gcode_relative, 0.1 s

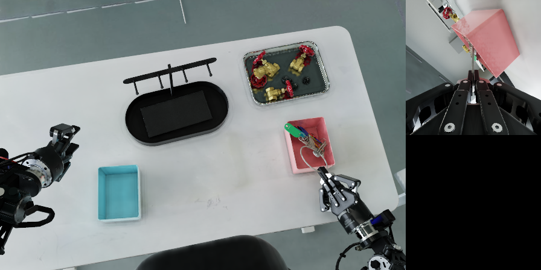R 286 -369 96, 94 26 -20, -32 56 -76, 5. L 466 221 190, 64 -36 -68, 59 -33 74, 47. Camera 83 -16 1194, 31 -6 -95, -20 -98 0

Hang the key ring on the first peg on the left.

T1 G91 G1 X-0.1 Y-0.2 Z12.9 A0.0 B0.0 C0.0 S0.0
T2 G91 G1 X0.0 Y0.0 Z0.0 A0.0 B0.0 C0.0 S47.9
